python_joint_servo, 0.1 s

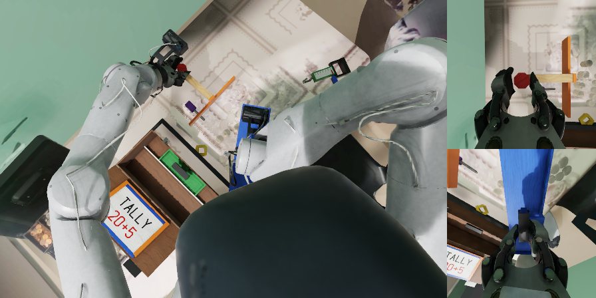R joints 38 -82 -52 -124 137 26 -37, 289 -97 170, 20 -6 -98, -46 -89 -4, 19. L joints 7 -82 22 -37 6 -29 -15, 606 14 137, 33 -58 -74, -87 -49 0, 30. Camera 190 20 1054, 15 -5 -99, -32 -95 0
right.servo_j([0.661, -1.428, -0.915, -2.163, 2.392, 0.462, -0.650])
right.gripper.move(0.019)
left.servo_j([0.117, -1.422, 0.392, -0.642, 0.103, -0.506, -0.258])
left.gripper.move(0.030)

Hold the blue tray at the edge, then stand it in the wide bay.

right.servo_j([0.632, -1.391, -0.967, -2.208, 2.451, 0.374, -0.717])
right.gripper.move(0.000)
left.gripper.move(0.000)
